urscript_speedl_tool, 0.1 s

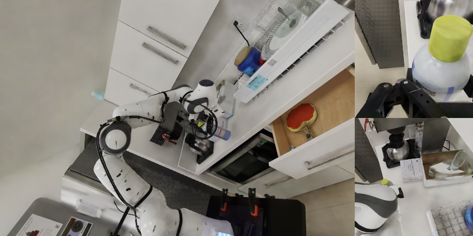R -290 379 952, -70 58 42, 52 0 86, 66. Camera 542, -31 16 94, 46 89 0

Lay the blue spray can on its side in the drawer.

speedl(in_tool([-0.096, -0.066, -0.088, 0.07, -0.39, -0.05]), a=5)
rq_move(179)
